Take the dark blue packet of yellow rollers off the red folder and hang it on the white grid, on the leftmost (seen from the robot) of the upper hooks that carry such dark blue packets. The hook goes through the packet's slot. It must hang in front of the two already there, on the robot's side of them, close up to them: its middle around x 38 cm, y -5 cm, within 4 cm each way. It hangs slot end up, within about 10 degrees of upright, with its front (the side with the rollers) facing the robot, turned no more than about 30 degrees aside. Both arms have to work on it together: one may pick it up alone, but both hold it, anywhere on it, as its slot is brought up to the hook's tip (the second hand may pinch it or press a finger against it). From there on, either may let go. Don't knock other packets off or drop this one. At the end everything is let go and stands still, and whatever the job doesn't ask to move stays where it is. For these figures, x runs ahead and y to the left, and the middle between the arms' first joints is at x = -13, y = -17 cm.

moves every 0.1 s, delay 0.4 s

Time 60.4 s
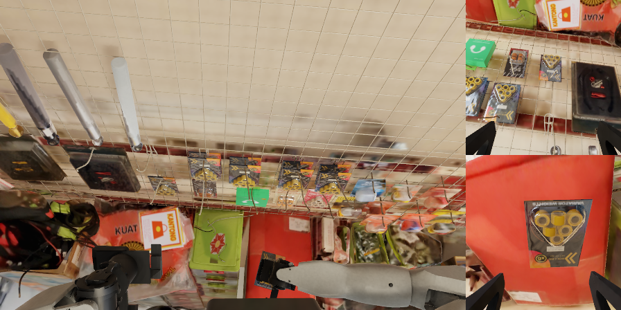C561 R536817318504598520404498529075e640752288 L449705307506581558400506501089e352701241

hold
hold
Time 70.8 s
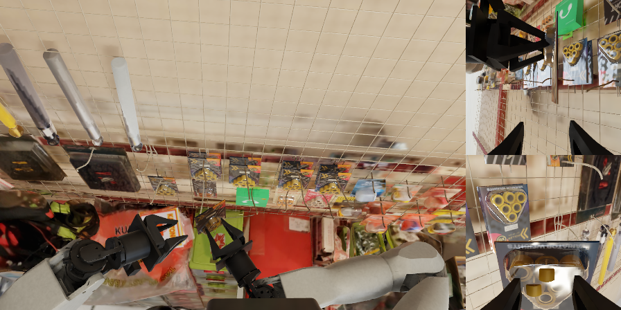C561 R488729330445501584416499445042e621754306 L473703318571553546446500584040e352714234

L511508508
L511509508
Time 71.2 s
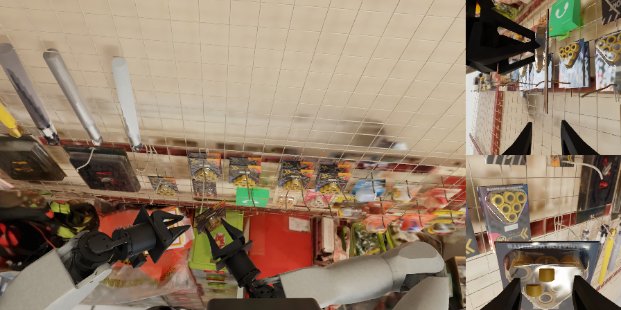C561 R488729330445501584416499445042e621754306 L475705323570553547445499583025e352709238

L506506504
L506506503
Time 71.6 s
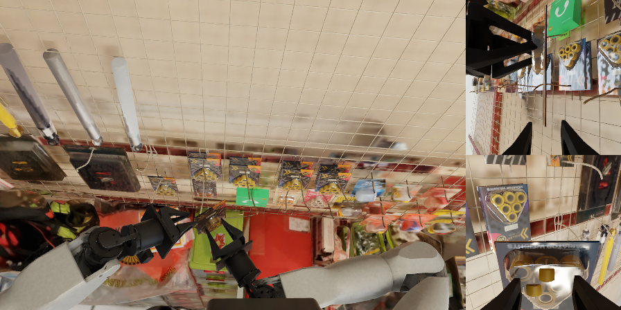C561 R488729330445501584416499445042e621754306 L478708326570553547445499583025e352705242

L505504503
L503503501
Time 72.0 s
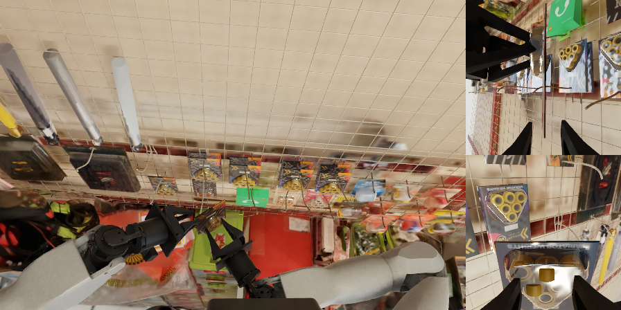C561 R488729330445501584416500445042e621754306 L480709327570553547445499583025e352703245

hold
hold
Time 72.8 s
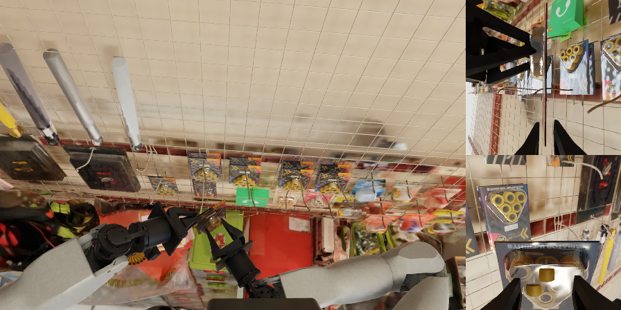C561 R488729330445501584416500445042e621754306 L481710328571554546445500584003e352702246

hold
hold
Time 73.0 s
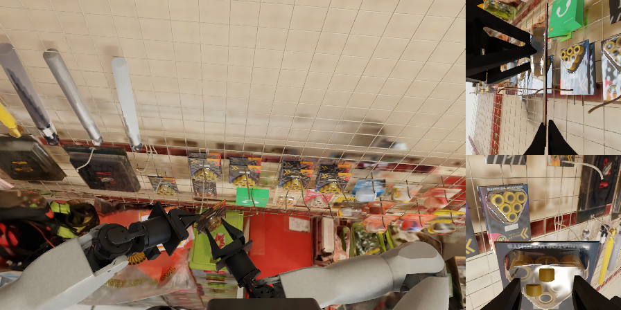C561 R488729330445501584416500445042e621754306 L481710328571553546445500584003e352702246

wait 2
R497501508 L497501508
R495502514 L495502514
R495502513 L495502513
R496502510 L497502510
R497502510 L498502509
R497501509 L497502510
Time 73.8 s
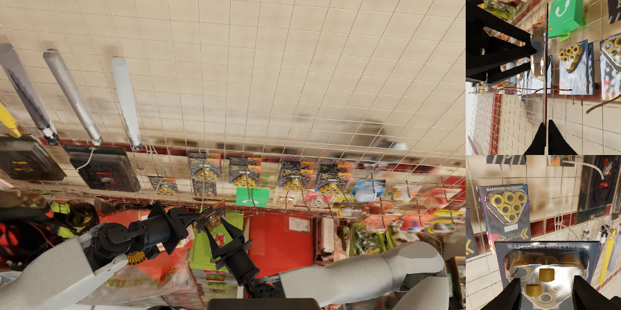C561 R487729333445501583417500445042e621754307 L480710330571553546445500584003e352702246

R498501507 L498502508
R498501507 L499501507
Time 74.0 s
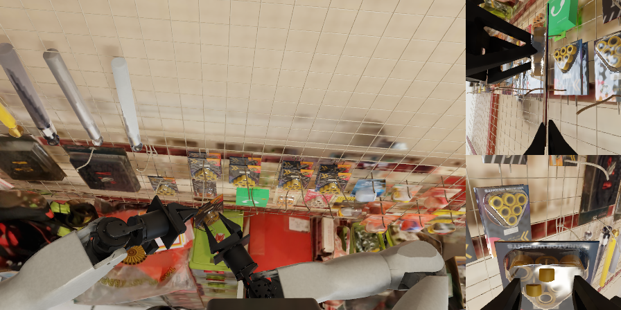C561 R486730335445500584416500445042e620753307 L480711332571553546445500584003e352701247

R499501508 L499501507
R500500508 L500500508
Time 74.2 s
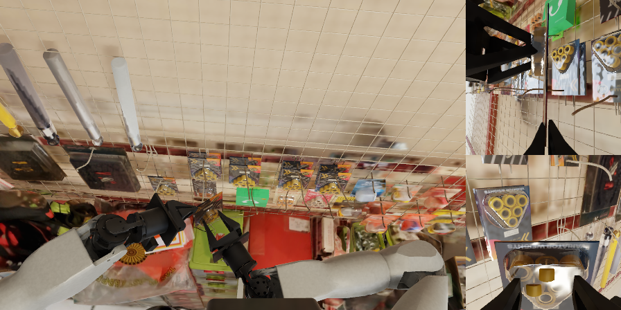C561 R486730337445500584416500445042e620753307 L479711334571553546445500584003e353701247

R500500506 L500501506
R500500504 L500501503
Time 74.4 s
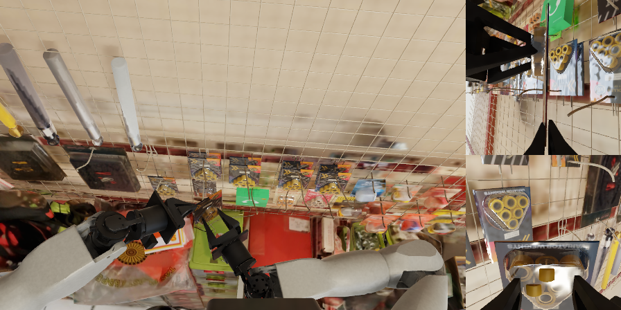C561 R485730338445501584416500445042e620753308 L479711335571553546445500584003e353700248

R500501501 Le500494499
Le500494499
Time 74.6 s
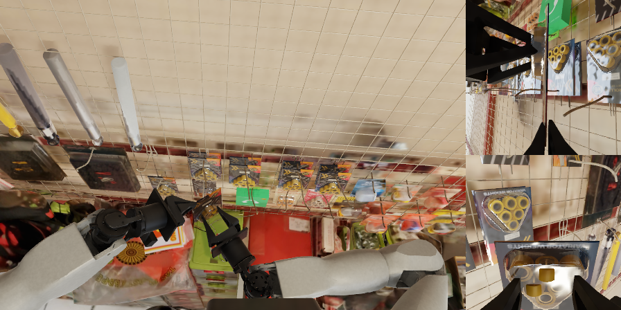C561 R485730339445500584416500445042e620753308 L478711336571553546445500584003e353700249

L501498500
R501496500 L501494501
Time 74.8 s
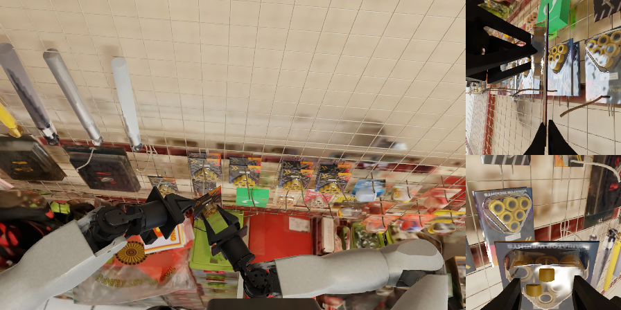C561 R485730340445501584416500445042e620752308 L478711337571553546445500584003e353699249

hold
R500503500 L499503500
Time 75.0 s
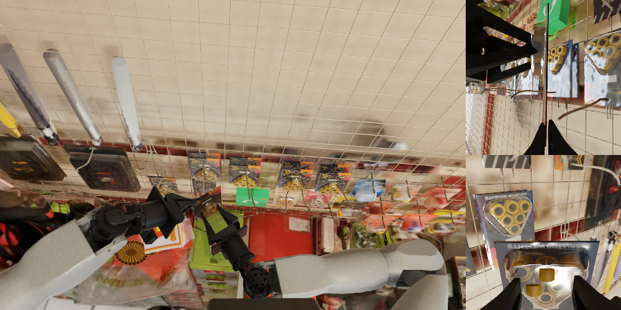C561 R485732340445502584416500445042e620752308 L478713338571553546445502583003e353699249

R500502500
hold
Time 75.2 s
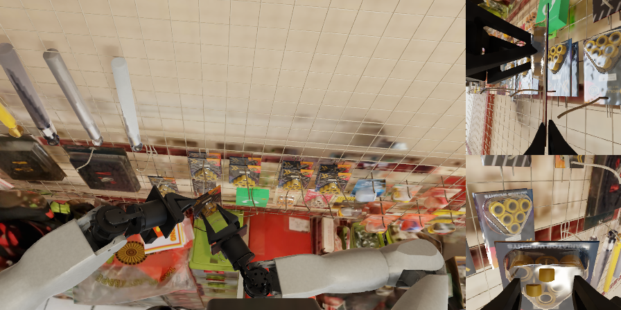C561 R485730341445500584416500445042e620752308 L478711338571553546445500584003e353698249

hold
hold
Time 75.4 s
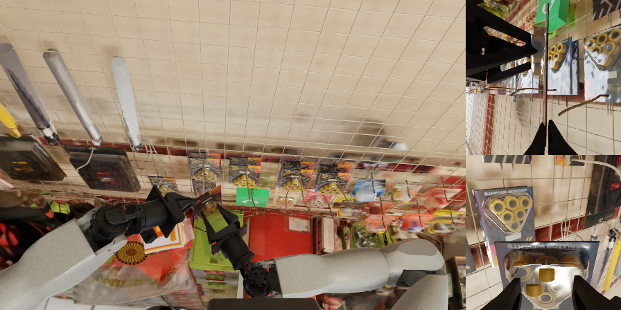C561 R485730340445501584416499445042e620752308 L478711338571553546445500584003e353698249

R500500503 L500500503
R499501506 L500501507
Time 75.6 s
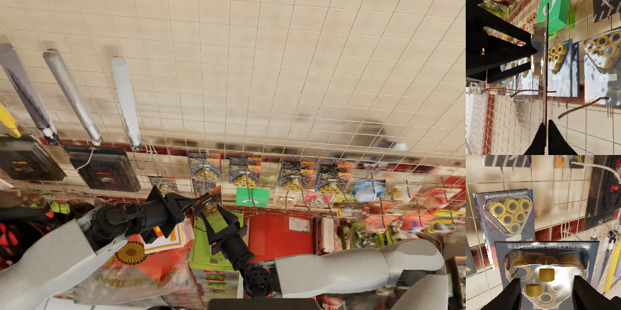C561 R485730340445501584416499445042e620752308 L478711338571553546445500584003e353698249

R499501509 L500501508
R499501509 L500502509
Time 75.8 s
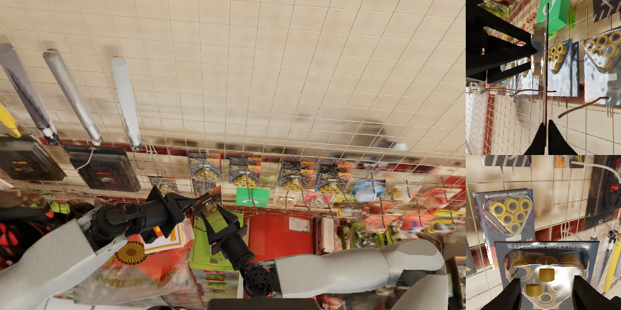C561 R485730340445501584416499445042e620752308 L478711338571553546445500584003e353698249

R499501509 L500501508
R500502508 L501502508
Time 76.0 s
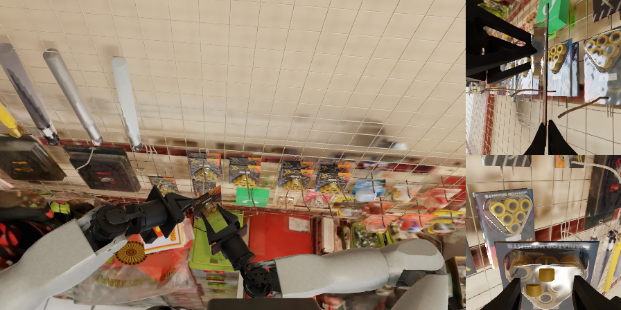C561 R485730341445501584416499445042e620752308 L478711338571553546445500584003e353698249

R499502508 L500503508
R500503508 L501503508
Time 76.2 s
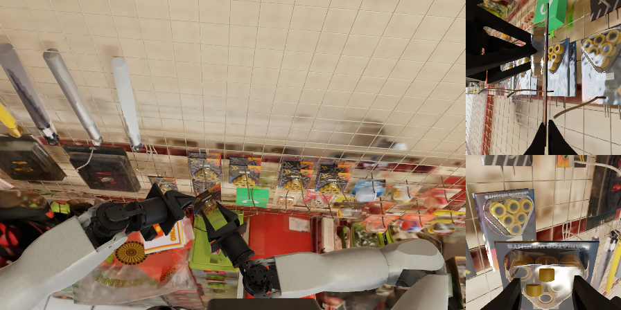C561 R485730343445500584416499445042e620752308 L478711340571553547445500584003e353697250

R499503507 L500503506
R499503507 L500504506
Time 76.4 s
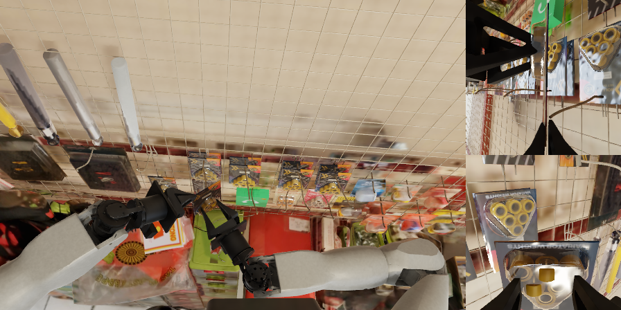C561 R485730344445500584416499445042e620752308 L478711341571553547445499584003e353696251

R499504507 L500504507
R499504507 L500504507
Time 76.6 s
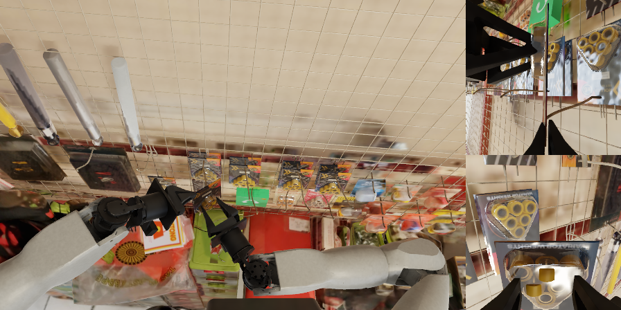C561 R484731346445500584416499445042e621751308 L478712343571554546445499584003e354695252

R500503504 L501503504
R500502502 L501501501e501494500
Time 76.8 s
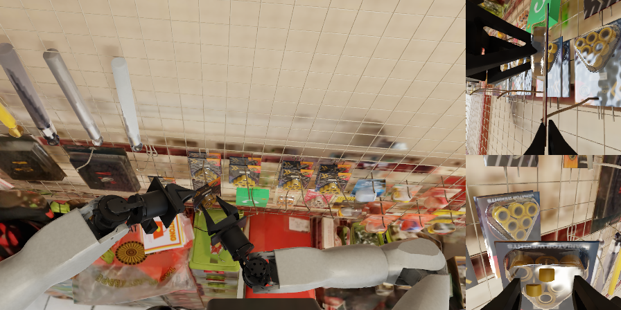C561 R484731347445501584416499445042e621751308 L478712344571553546445500584003e354694253

Le500494499
hold
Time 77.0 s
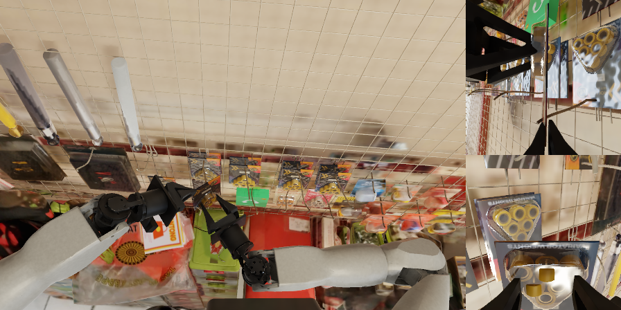C561 R484732348445501584416499445042e621751308 L478713345570554546445500584003e354694253

L501497500
hold
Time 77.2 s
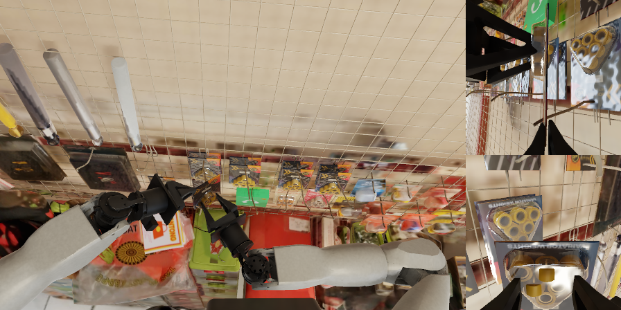C561 R484733349445501584416500445042e621751308 L478714346571553546445500584003e354693253

hold
hold
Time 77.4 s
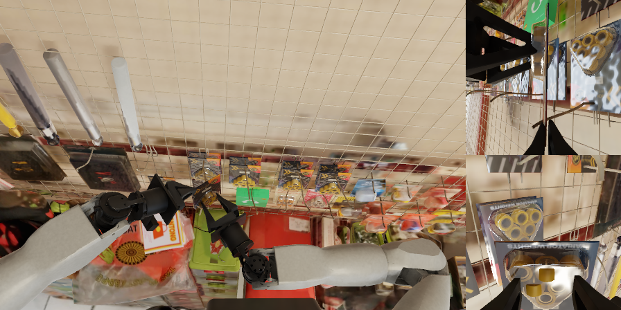C561 R484732349445501584416499445042e621751308 L478713346571553546445500584003e354692253

hold
L500501500500500500532
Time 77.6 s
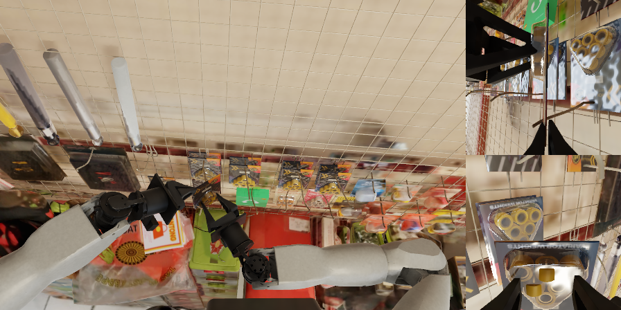C561 R484732349445501584416499445042e621751308 L478713346571553546445500584003e354692253

L500501500500500500532
L500500499500500500524
L500500500500500500506
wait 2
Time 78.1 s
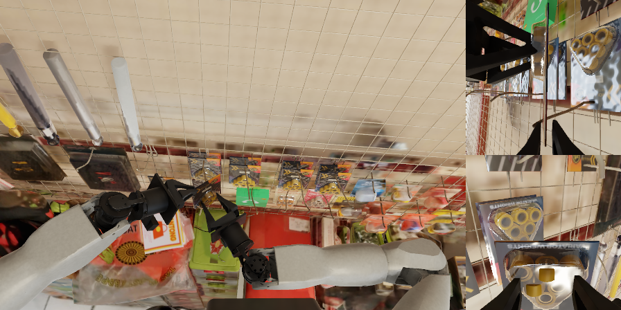C561 R484732349445501584416499445042e621751308 L478713346571553546445500584029e354692254

hold
L493492495
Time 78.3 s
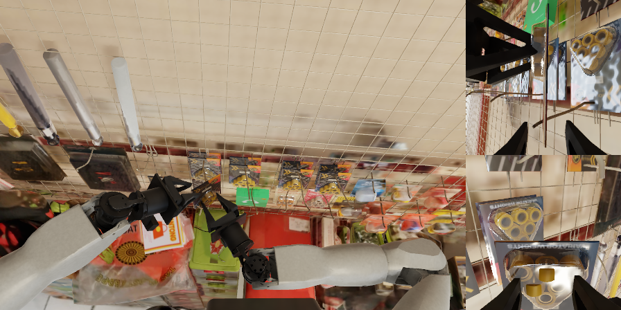C561 R484732349445501584416499445042e621751308 L478713346571553546445500584033e354692254

L487485491
L483478483
L483476478
R500501505500503500490 L488478471
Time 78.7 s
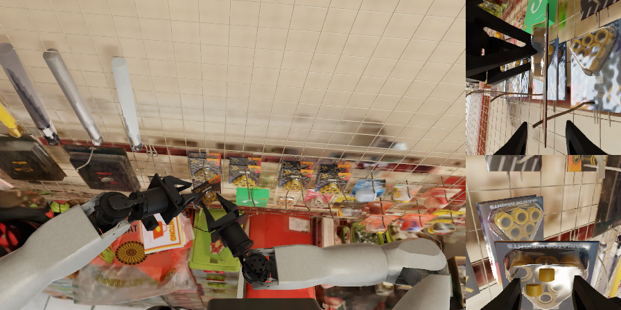C561 R484732349445501584416499445042e621751308 L478713346570554546445500584033e354693253

R499502510499506500490 L492482472
R497503510499506500490 L494486476
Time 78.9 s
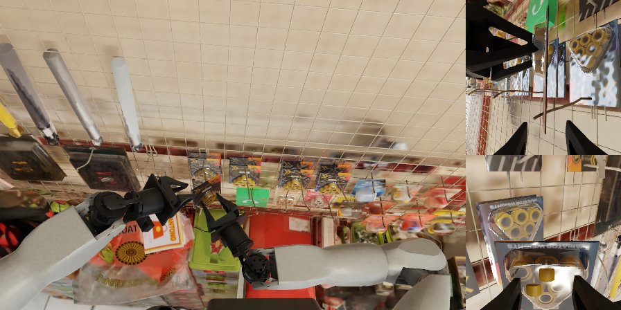C561 R484732349445501584416499445042e621751308 L474709344570554547445500583033e353696249

R493503509500508500490 L495490480
R495504511500511500490 L496491484
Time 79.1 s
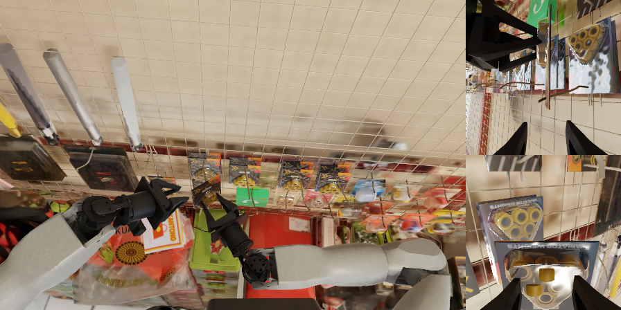C561 R485732349446501584416499446042e620751308 L471705338570554547445499583033e352702245

R492504509500510501490 L497493487
R493503504500505501490 L498495493
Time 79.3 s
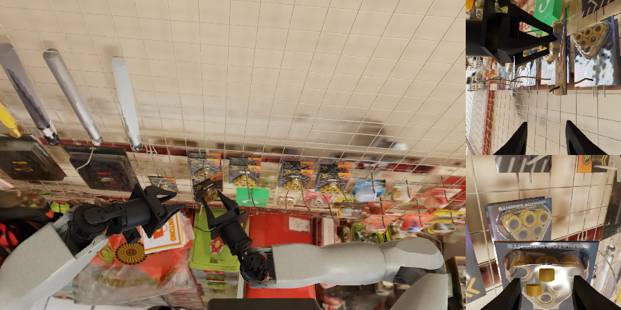C561 R485732352451501587413499451042e618752310 L470702333570554547445500583033e352706242

R495503504500505500490 L499498497
R497503505500506500490
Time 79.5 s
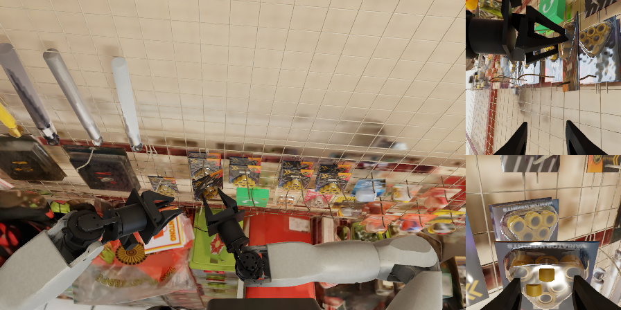C561 R485733355458501591409500458042e614753311 L469701330570554546445500583033e352709240

R496503506500507500490
R494502504500505500490
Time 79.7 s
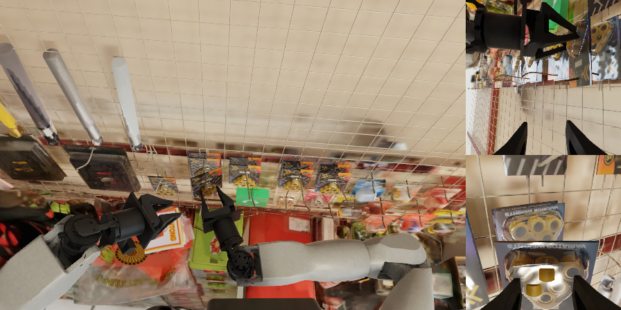C561 R483733356463501593407499463042e610755312 L469700328570554547445500583033e352710239

R495503504500506500490
R497504505500506500490
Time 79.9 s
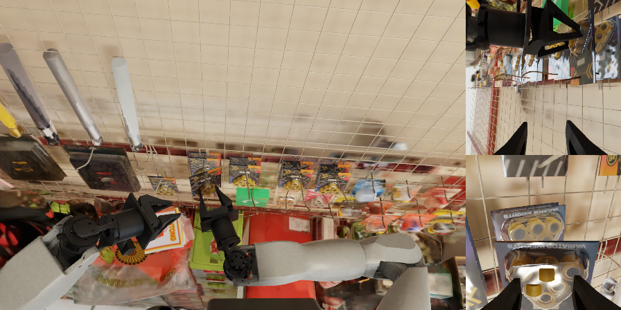C561 R484734358468501595405500468042e607756313 L469700328570553547445500583033e352710239

R496503502500504501490
R497501500
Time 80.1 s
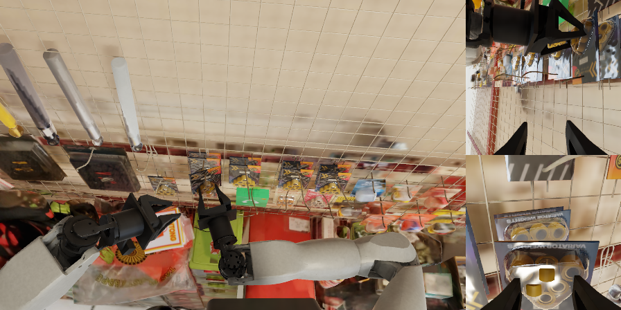C561 R483735358471501596404500471042e604757314 L469700328570554547445500583033e352710239

hold
hold
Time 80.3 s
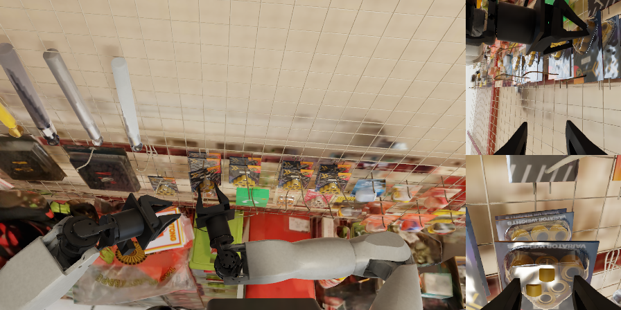C561 R482735360475501597403500475042e602758314 L469700328570553547445500583033e352711239

hold
R500500500500500500517
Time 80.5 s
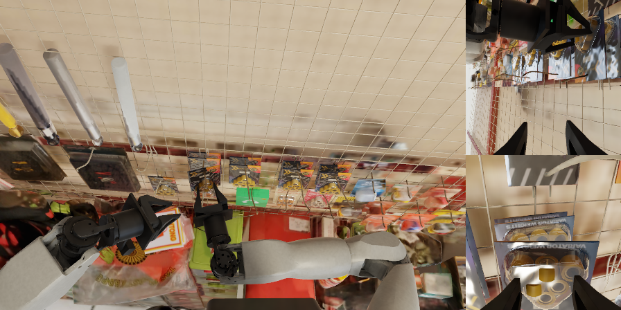C561 R482736360476501597403500476042e600759315 L469699328570553547445500583033e352711239

R500500500500500500517
R500500500500500500514
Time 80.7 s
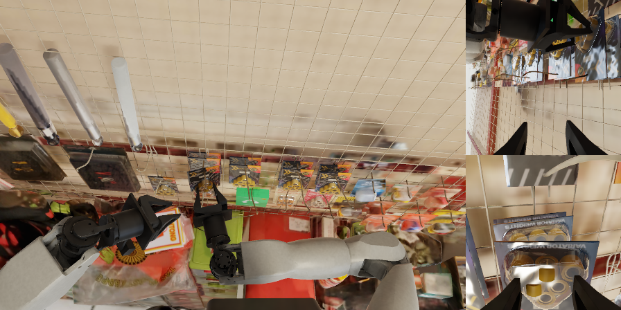C561 R482736360477501597403500477042e600759315 L469699328570553547445500583033e352711239

hold
hold
